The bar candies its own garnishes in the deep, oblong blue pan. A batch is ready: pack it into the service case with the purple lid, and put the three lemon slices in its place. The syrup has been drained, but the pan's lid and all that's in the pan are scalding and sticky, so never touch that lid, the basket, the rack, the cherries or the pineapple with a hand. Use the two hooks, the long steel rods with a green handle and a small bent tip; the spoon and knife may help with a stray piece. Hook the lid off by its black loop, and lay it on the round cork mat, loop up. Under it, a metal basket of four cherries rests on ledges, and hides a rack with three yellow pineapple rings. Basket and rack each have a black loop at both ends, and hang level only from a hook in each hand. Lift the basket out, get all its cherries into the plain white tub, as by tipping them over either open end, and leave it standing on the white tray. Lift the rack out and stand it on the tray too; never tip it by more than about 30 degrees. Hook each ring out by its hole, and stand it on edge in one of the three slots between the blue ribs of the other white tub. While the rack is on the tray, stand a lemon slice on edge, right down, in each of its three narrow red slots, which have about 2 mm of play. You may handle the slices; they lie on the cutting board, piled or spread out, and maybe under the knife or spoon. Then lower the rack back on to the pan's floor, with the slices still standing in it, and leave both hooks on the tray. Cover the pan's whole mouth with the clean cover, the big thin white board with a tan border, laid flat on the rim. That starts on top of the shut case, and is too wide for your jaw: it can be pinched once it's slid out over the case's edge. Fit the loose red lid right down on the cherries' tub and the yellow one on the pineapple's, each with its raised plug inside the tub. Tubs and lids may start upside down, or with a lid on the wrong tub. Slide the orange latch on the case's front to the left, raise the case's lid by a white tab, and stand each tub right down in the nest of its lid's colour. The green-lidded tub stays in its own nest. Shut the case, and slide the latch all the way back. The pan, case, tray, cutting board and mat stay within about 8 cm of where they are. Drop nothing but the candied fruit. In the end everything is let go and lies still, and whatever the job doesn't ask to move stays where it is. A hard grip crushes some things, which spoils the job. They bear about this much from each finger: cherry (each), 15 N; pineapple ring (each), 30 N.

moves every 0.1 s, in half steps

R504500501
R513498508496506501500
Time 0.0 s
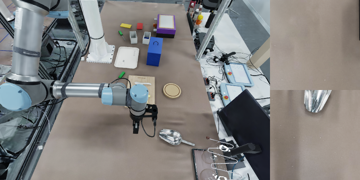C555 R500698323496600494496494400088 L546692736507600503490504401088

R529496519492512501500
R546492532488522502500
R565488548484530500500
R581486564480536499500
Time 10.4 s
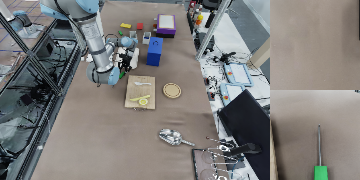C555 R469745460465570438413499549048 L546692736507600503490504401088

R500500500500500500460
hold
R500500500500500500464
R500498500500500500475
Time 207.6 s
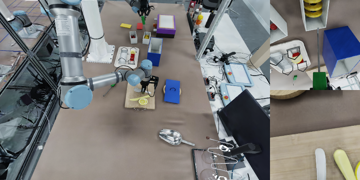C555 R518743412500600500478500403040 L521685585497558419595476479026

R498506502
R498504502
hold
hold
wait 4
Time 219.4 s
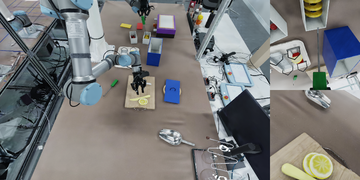C555 R511735399518573434417474450050 L521685585497558419595476479026

R493512475466516440500
R496508484473510443500
R497506492477506448500
R498504498482502456500
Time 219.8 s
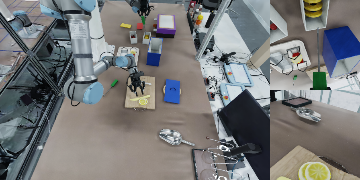C555 R511735397529558424410490457050 L521685585497558419595476479026

R498502502488500465500
R501502504491500475500
R501502504494500485500
R501502504497500490500
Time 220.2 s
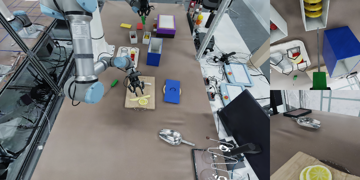C555 R511735397536551422409499458050 L521685585497558419595476479026

hold
hold
hold
hold
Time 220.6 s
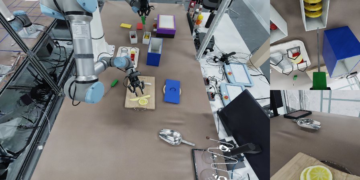C555 R511735397537550421409500458050 L521685585497558419595476479026

hold
hold
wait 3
R505504489500500500518
R508510481500500500518
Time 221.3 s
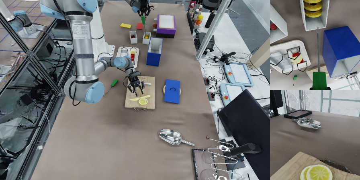C555 R511736397537550421409500458050 L521685585497558419595476479026

R511512474500500500518
R512512470500500500518
R514512468500500500507
R514512470
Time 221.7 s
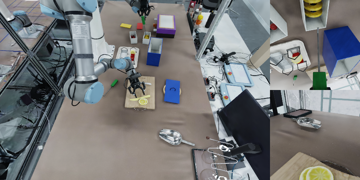C555 R512737394537550422410500457068 L521685585497558419595476479026

R512512470
R513510472
R511510474
R511508476
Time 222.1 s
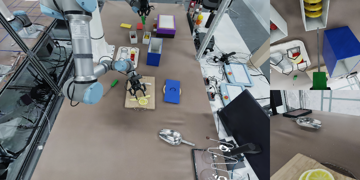C555 R513739391537550422410500457068 L521685585497558419595476479026

R508506481
R508506483
R506504483
R506504485
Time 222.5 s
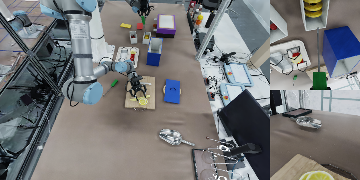C555 R514740390537550422410500457068 L521685585497558419595476479026

R506504485
R506504485
R506504485
R506504487
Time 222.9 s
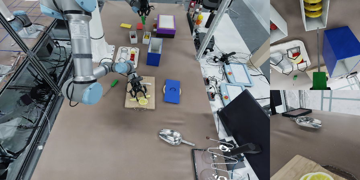C555 R515740388537550422410500457068 L521685585497558419595476479026

R505502489
R505502489
R505500489
R505500489
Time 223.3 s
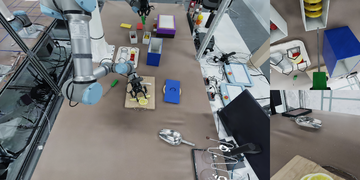C555 R515741388537550422410500457068 L521685585497558419595476479026

R505500489
R505502489
R505502489
R504502487
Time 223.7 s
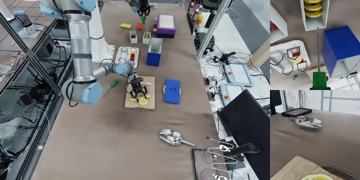C555 R516741387537550422410500457068 L521685585497558419595476479026

R504502487
R504502487
R503502490
R503500492
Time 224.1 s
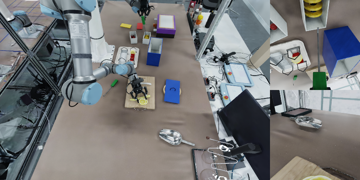C555 R516742386537550422410500457068 L521685585497558419595476479026

R501500494
R501498494
R501498494
R501498496
R501498496
R501498496
R501498496
R501498496
R501498496
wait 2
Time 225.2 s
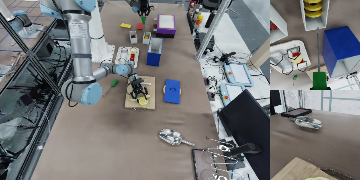C555 R516742385537550422410500457068 L521685585497558419595476479026

hold
hold
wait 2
R500500502500500500460
R500500502500500500460
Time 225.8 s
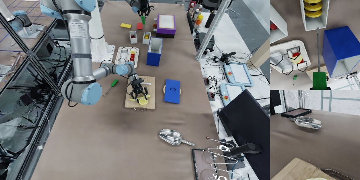C555 R516741385537550422409500457068 L521685585497558419595476479026

R500500502500500500460
hold
R500500502500500500460
R500500502500500500460
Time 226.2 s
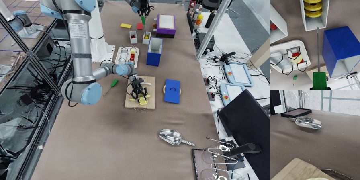C555 R516741385537550422409500457058 L521685585497558419595476479026

R500500502500500500460
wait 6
R498462502
R499422504
R495388523510502499490
R493368539516504498490
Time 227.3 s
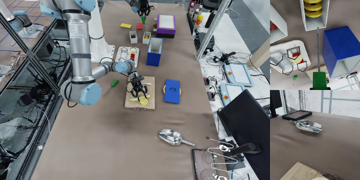C555 R516734387537551422409501458058 L521685585497558419595476479026

R488360562526508497490
R484358581532510496490
R481356591536510497490
R480356597538510497490
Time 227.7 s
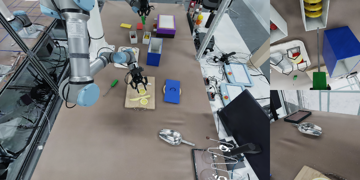C555 R514717396535559428408507461058 L521685585497558419595476479026

R481354601540510495490
R481354605542510495490
R481354607542512495490
R481354607542512495490
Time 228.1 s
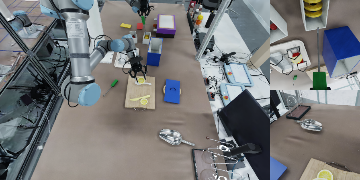C555 R512702407533569436407514466058 L521685585497558419595476479026

R481354607542512495490
R481354607542512495490
R481354607542512495490
R481354607542512497490
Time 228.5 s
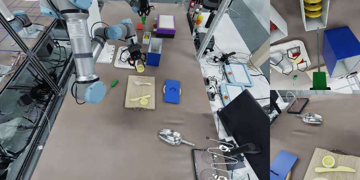C555 R510683422532580449406522475058 L521685585497558419595476479026

R486390580532508498490
R491424554522506497490
R494456529512502498490
R498478514
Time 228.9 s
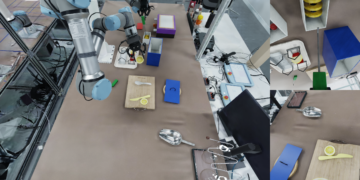C555 R509672430531584456405525480058 L521685585497558419595476479026

R499490506
R500494502
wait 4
R501502504
R504512518506502499490
R509528539512502498490
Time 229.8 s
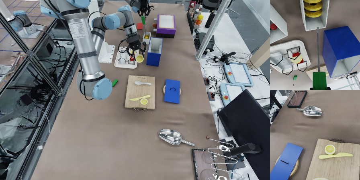C555 R509671430532585457405525480058 L521685585497558419595476479026

R516548564518502500490
R522570592526504499490
R525588618532504500490
R526604640540504501490
